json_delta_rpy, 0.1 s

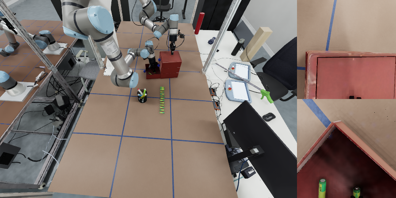R 423 -46 23, 21 -17 -96, 63 77 0, 9. L 597 -12 232, 6 -42 -90, 14 -89 43, 8. Camera 431 -1133 1009, -4 58 -82, 100 6 0

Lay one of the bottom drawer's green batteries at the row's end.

{"right": {"position": {"x": -2.6, "y": 1.4, "z": 15.9}, "grip": 0.00}}
